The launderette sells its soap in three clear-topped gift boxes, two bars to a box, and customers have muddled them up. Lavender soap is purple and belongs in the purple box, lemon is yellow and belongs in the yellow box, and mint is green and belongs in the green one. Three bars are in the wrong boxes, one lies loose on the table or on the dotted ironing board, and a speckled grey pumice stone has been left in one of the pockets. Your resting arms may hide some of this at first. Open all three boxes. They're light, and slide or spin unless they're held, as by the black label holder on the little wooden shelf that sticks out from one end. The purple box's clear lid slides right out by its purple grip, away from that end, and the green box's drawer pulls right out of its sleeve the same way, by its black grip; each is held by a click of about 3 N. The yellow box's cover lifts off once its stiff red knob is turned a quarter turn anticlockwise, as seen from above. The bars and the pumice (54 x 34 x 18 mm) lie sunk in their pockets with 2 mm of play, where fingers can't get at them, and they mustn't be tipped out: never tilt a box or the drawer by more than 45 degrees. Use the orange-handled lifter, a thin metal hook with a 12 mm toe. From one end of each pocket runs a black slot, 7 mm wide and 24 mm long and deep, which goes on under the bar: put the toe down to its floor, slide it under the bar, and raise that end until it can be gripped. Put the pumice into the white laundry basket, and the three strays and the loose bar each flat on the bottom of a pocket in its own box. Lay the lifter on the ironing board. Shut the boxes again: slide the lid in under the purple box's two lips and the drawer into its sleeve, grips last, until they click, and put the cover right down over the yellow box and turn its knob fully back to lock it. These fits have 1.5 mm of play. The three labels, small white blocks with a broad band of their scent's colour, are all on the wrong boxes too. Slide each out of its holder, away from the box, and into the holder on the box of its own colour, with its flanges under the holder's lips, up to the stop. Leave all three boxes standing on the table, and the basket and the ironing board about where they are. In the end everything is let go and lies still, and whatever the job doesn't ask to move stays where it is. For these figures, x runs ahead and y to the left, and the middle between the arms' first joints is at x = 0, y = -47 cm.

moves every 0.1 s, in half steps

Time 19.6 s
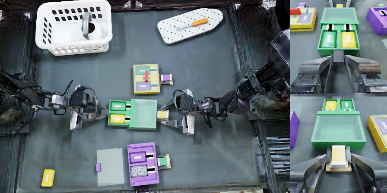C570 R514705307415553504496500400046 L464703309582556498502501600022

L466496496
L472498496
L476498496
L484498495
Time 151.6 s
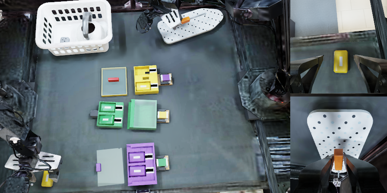C570 R532693399542589515536499407016 L421698251501586449600498497061

L490510499
L490508497
L490508497
L492506497
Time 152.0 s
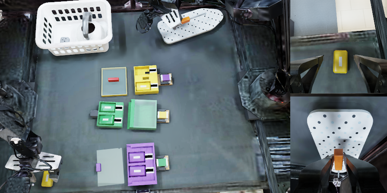C570 R532693399542589515536499407016 L420699251500586449600499498061

L494504500
L496502500
hold
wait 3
L500512498
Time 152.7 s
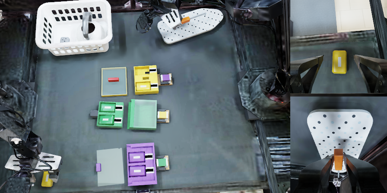C570 R532693399542589515536499407016 L420700251499586449600500497061

L500522496
L500526496
L498526496
L496524498
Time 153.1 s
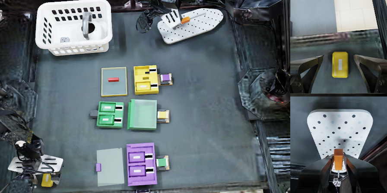C570 R532693399542589515536499407017 L420704250499586449600499497061

L496522498
L498516502
L498508502
L498504504
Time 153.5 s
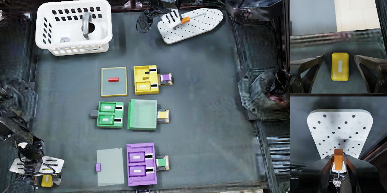C570 R532693399542589515536499407017 L420706249499586449600500497061

L498502504
L498502504
L498502504
L498502504
L498502504
hold
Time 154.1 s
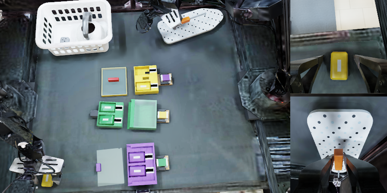C570 R532693399542589515536499407017 L419706249498586449600500497061

L500500500502500500460
L502498500500500498460
L500498500500500498460
L502498498500500500467
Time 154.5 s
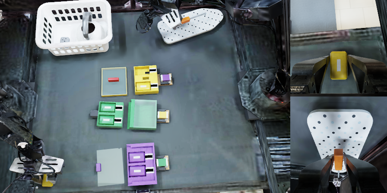C570 R532693399542589515536499407017 L420706250499586450600500497033

L500498498500500500467
L500498498500500500467
hold
hold
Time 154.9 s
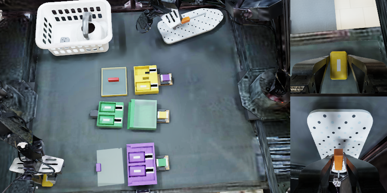C570 R532693399542589515536499407017 L419706250499586450600500497033

hold
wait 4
R500506498
R502510498
R502514498
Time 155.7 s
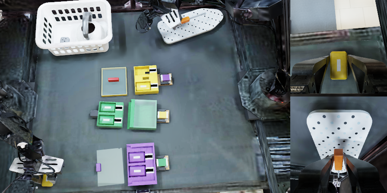C570 R532694399542590515536499407017 L419706250499586450600500497033

R504518496
R504522496
R504524496
R506528494
